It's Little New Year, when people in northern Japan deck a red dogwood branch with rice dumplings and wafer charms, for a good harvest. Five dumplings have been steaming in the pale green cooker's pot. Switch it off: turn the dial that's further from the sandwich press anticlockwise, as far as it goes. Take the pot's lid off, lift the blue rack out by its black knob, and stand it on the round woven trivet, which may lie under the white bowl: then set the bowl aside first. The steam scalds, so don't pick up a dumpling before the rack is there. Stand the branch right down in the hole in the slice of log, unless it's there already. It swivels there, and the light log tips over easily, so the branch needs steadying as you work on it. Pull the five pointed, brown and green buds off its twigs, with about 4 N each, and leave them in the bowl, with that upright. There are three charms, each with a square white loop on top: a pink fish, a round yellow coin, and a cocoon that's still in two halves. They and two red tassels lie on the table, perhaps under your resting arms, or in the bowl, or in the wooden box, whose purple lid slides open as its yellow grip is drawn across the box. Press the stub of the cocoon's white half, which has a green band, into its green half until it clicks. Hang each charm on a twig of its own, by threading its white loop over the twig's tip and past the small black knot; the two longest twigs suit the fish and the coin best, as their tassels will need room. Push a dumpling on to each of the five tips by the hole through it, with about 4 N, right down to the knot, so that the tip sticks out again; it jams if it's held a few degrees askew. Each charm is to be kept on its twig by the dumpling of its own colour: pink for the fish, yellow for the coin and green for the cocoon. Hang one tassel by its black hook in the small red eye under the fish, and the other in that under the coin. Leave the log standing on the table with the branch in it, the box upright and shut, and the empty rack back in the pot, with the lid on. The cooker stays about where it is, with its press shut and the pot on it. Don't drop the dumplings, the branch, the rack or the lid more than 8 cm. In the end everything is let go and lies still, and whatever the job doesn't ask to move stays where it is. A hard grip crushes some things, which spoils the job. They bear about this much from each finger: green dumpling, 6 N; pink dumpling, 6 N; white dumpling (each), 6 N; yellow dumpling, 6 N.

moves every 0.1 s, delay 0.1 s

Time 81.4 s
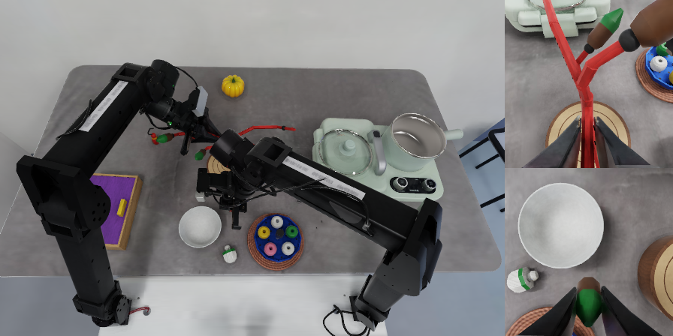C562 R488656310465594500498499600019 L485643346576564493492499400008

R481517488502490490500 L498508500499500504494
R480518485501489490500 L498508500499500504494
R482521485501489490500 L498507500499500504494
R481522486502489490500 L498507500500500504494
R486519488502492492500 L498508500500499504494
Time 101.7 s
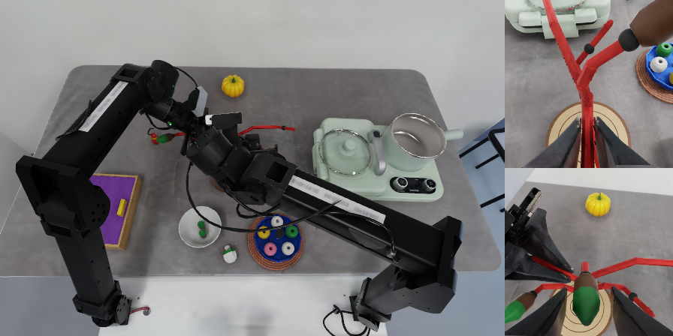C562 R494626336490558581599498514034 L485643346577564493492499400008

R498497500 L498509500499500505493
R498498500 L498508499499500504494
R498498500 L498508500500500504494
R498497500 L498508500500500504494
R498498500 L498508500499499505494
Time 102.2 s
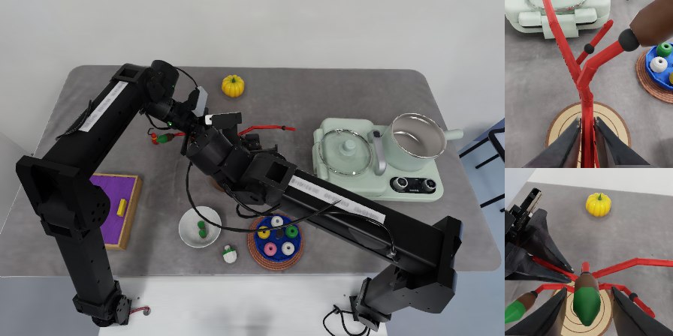C562 R494626336490558581599498514034 L485643346577564493492499400008

R498498499 L498509500499499505494
R498498500 L498508500500500504493
R498498499 L498508500500500504494
R498498500 L498509500500500504494
R498498500 L498509500500499504493
R498498500 L497509500499499505494
R498498500 L498508500499500505494
R498498500 L498508500499500504494
R499498499 L498508499500500504493
L498509499500499504493
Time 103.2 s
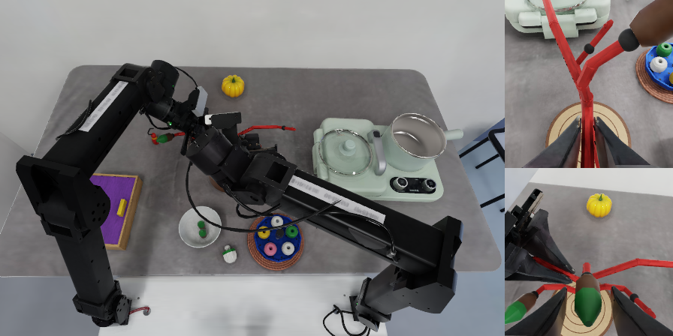C562 R494626336490558581599498514034 L485643346577564493492499400008

L498509500500499505494
L498508500499500505494
L498508500499500504493
L498508500499500504493
L498508500500499504493
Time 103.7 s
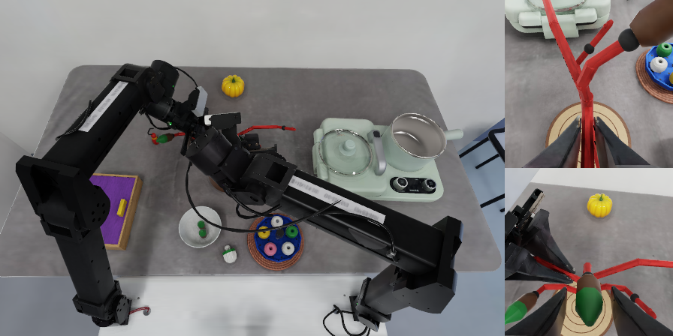C562 R493626336489558581599498515034 L485643346577564493492499400008

L498509500500499505493
L498509500499500505493
L498508500499500504493
L498508500500500504493
L498509500500499504493
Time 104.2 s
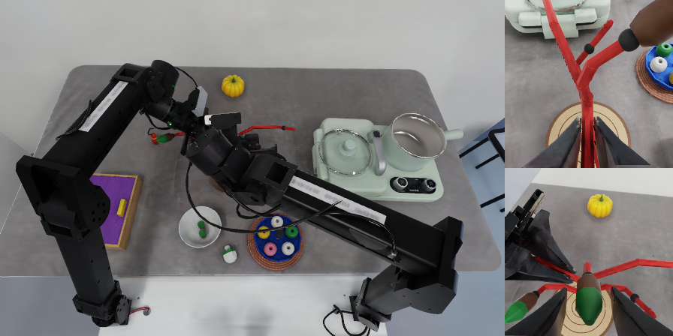C562 R493626336489558581599498515034 L485643346577564493492499400008

L498509500500499505493
R500500500500500500494 L498508500499500505493
R500500500500500500494 L498508500499500504493
R500500500500500500488 L498508500500500504493
R500500500500500500488 L498508499500499504493
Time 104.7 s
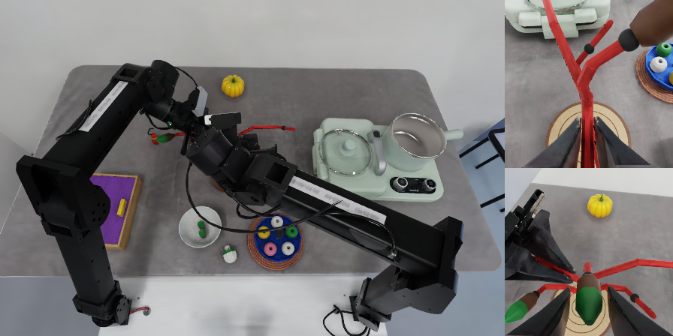C562 R493626336489558581599498515027 L485643346577564493492499400008

R500500500500500500488 L497509499500499505493
R500500500500500500490 L498509500499500505493
R500500501500500500494 L498508500499500504493
R500500501500500500494 L498508500499500504493
R500500500500500500494 L498509500500499505493
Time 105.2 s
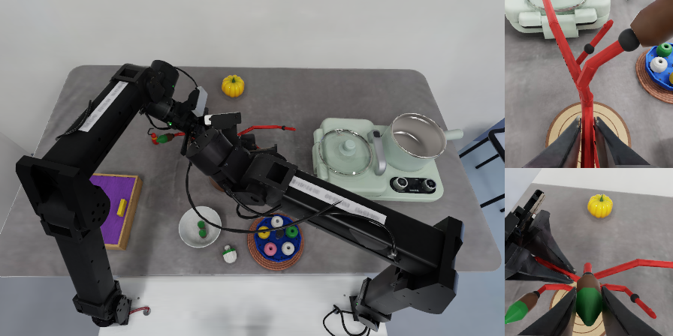C562 R493626336489558581599498515019 L485643346577564493492499400008

R500500500500500500504 L498509500500499505493
L498508500500500504493
L498508499499500504493
L498508500499500504493
L498508500500500505493
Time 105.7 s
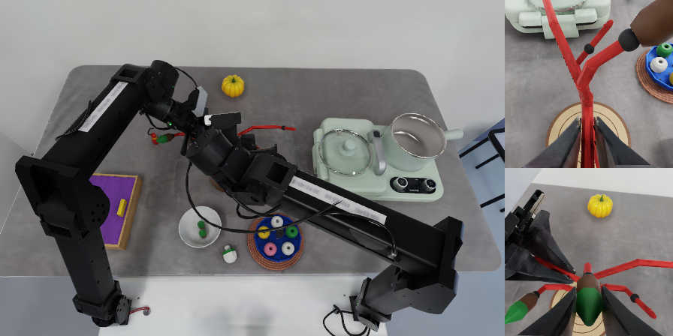C562 R493626336489558581599498515019 L485643346577564493492499400008

L497509500500499505493
L498508500500499504493
L498508500500500504493
L498508499499500505493
L498508500499500505493
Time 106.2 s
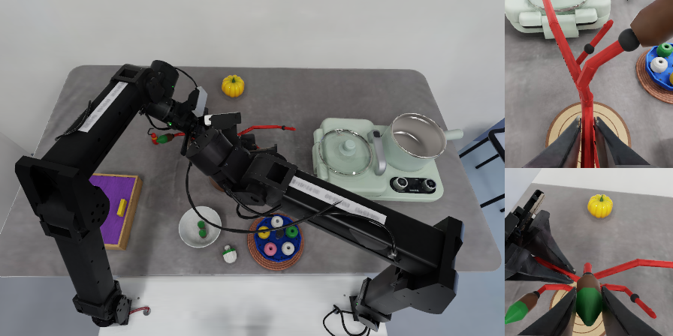C562 R493626336489558581599498515019 L485643346577564493492499400008

L498508500499500504493
R501495494 L498508499500500504493
R502491487 L498509499500499504493
R503487481 L497509500500499505493
R503486480 L498508500499499505493
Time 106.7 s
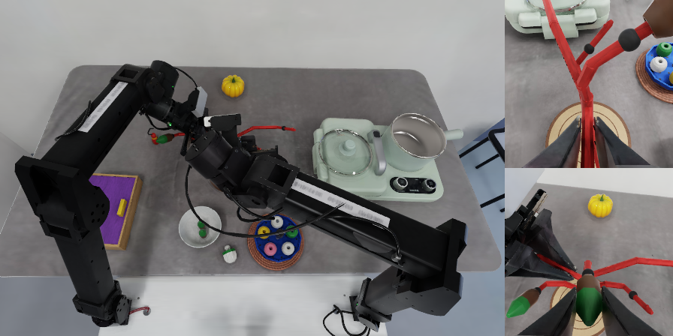C562 R494625334489558581599497515019 L485643346577564493492500400008

R503487482 L498508500499499505493
R503486482 L498508500499499504493
R500495480498501500500 L498509500499500504494
R498505477497500499500 L498509500499500504493
R493520480495498497500 L498509500499499505493
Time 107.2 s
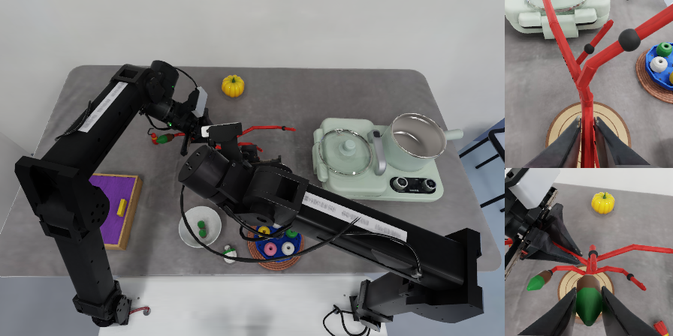C562 R493619324487559580598498517019 L485643346577564493492500400008

R489530484493497497500 L498509500499499505493
R486535486491496497500 L498509500499500504493
R490523491494497499500 L498509500499500504494
R490522491493496499500 L498508500499499505493
R487526489491495498500 L498508500499499505493
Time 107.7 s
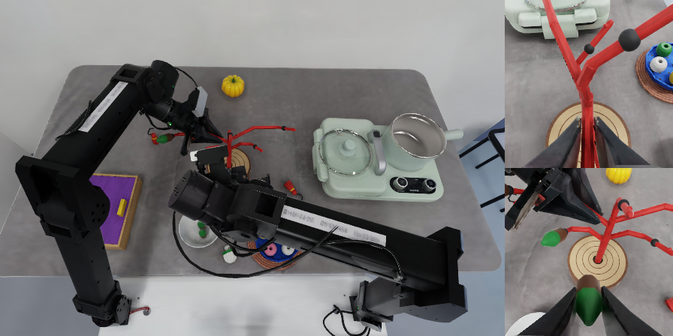C562 R489631317485567572597496524019 L485643346577564493492499400008

R484533486489494497500 L498508500499499504493
R485536484488494496500 L498508500499499504493
R485535485488494496500 L498509500499499504493
R486532485489495496500 L497509500499499505493
R486532485489495496500 L498509500499499505493
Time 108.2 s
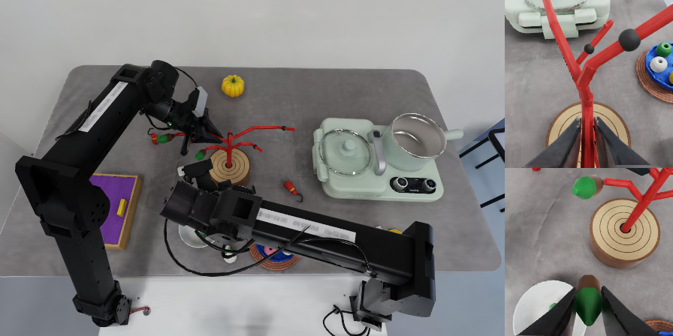C562 R482644312482578560594496533019 L485643346577564493492499400008

R486532485489495497500 L498509500499500504493
R485534485489495497500 L498509500499499504494
R485535486490496497500 L498508500499499505493
R486537486491497497500 L497509500499499505493
R489528490494498498500 L498509500499500504493
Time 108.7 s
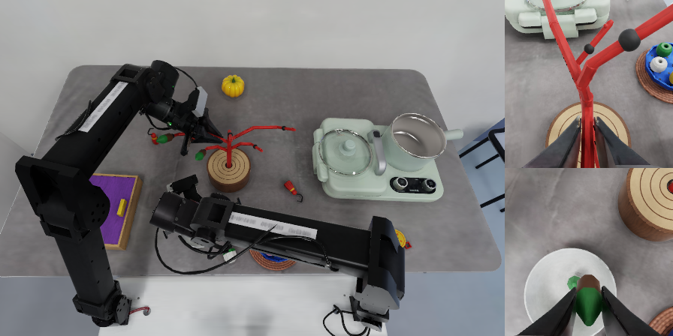C562 R475661304483589542591497541019 L485643346577564493492499400008

R493525494497499499500 L498508500499500504493
R496524498 L498508500499499505493
R497524499 L497509500499499505493
R497515499 L498509500500499504493
R498512500 L498509500500499504493
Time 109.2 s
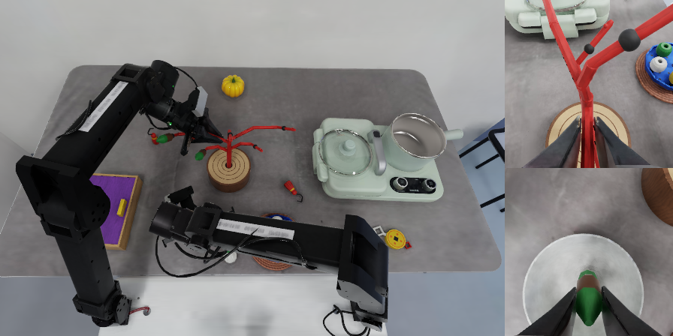C562 R473672302484591538590498543019 L485643346577564493492499400008

R499513501 L498508500499499504493
R500515501 L498508500499500505493
R503517498498501498500 L498508500499500505493
R506520497497500496500 L498508500499500504493
R506517499498501496500 L498509500500499504494
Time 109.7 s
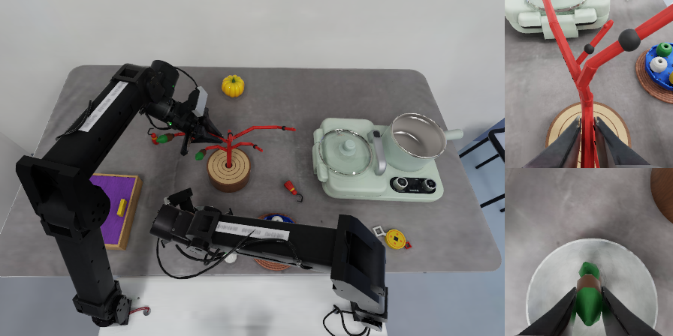C562 R471674303481590540590500543019 L485643346577564493492499400008

R501510502 L498509500500499504493
R501509502 L498509500499499505493
R502508502 L498508500499500505494
R502505502 L498508500499500505493
R502503502 L498508500500500504493
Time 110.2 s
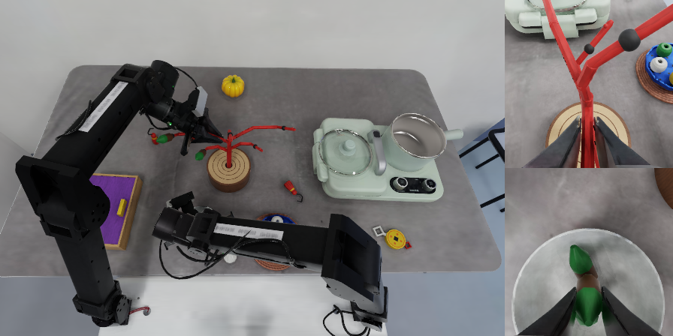C562 R472679302483591538590498543019 L485643346577564493492499400008

R502503501 L498509500500499504494
R502504501 L498509500500499504493
R502503501 L498508500499500505494
R502503501 L498508500499500505494
R502503501 L498508500499500505494
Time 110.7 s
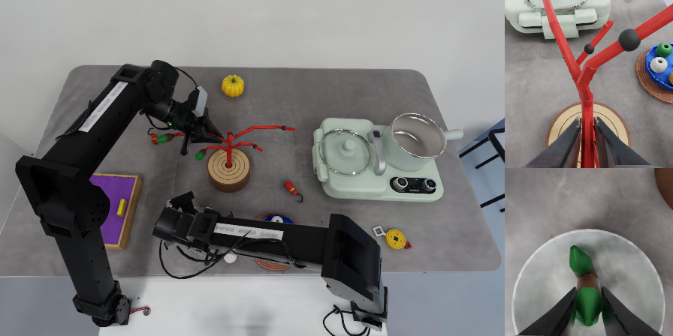C562 R472679302483591538590498543019 L485643346577564493492499400008

R502503501 L498508500500499504494
R502503501 L498509499500499504494
R502503501 L498509499500499505494
R502503501 L498508500499500505494
R502503501 L498508500499500505493
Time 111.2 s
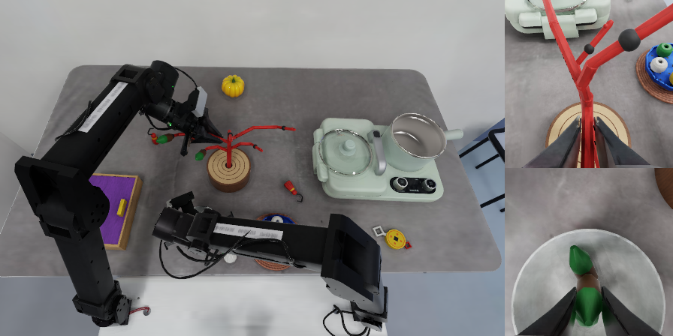C562 R472679302483591538590498543019 L485643346577564493492499400008

R502502501 L498508500499500505494
R501502501 L498508500500499504493
R501501501 L498509500500499504493
R501501501 L498509500500499505494
L498508500499500505494
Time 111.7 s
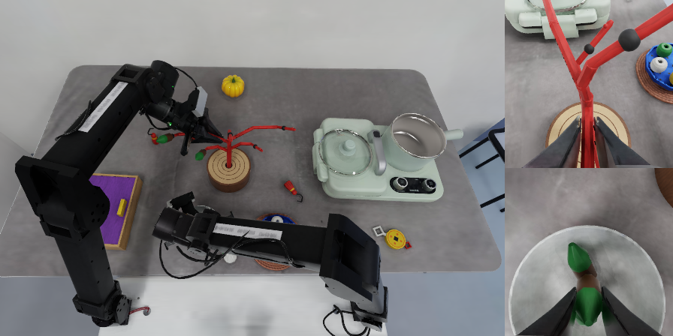C562 R472680302484591538590498543019 L485643346577564493492499400008

L498508500499500505493
L498508500500500505494
L497508500500499504494
L497509500500499504494
L498509500500499505494
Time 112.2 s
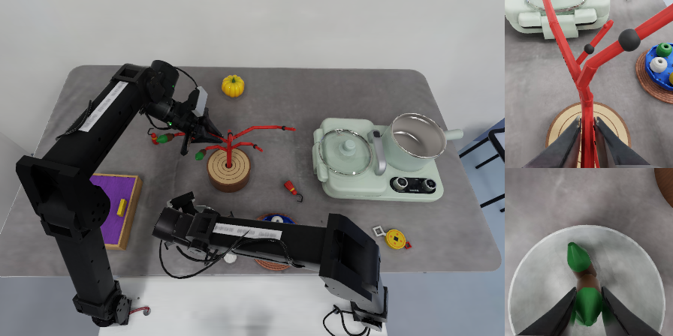C562 R472680302484591538590498543019 L485643346577564493492499400008

L498508500499500505494
L498508500499500505493
L498508500500500505494
L498508500500499504494
L498509500500499504494
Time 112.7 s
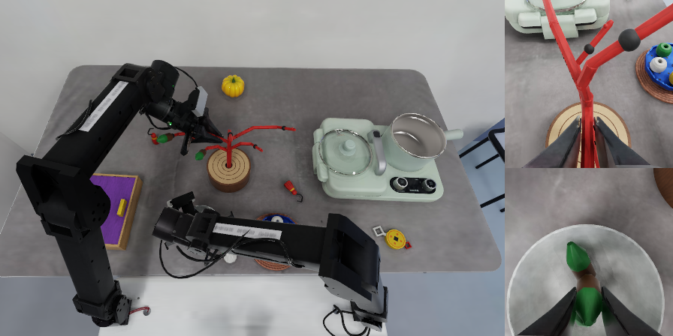C562 R472680302484591538590498543019 L485643346577564493491499400008

L498509499499499505493
L498508500499500505494
L498508500499500505494
L498509500500500505494
L497509500500499504494
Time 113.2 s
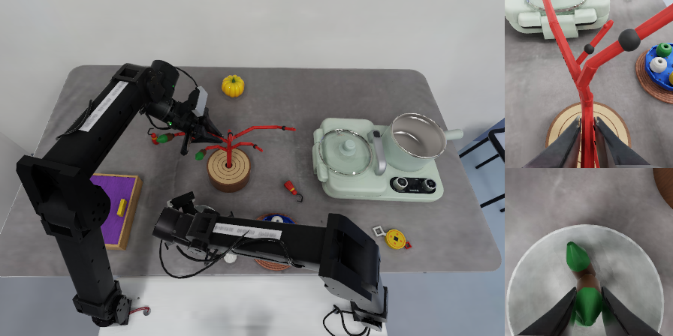C562 R472680302485591538590498542019 L485643346577564493491499400008

L498509500500499504494
L498508499499500505493
L498508500499500505494
L498508500500500505494
L498509500500499505493
